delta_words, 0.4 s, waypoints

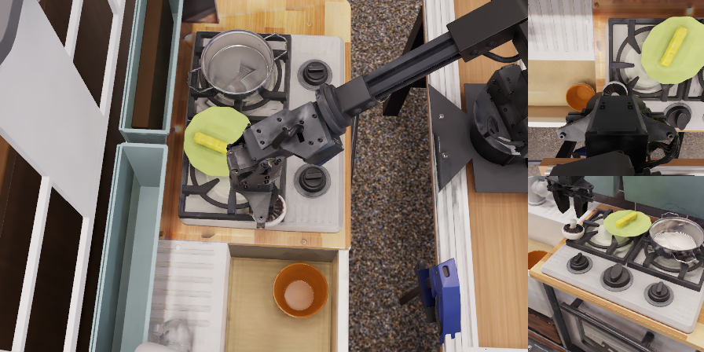R -1 714 227, -1 100 -1, 4 1 100, 32. Camera 791, 0 94 33, 100 0 0

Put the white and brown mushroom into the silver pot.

R right 2 down 3 near 1 tipaway 0 open 1
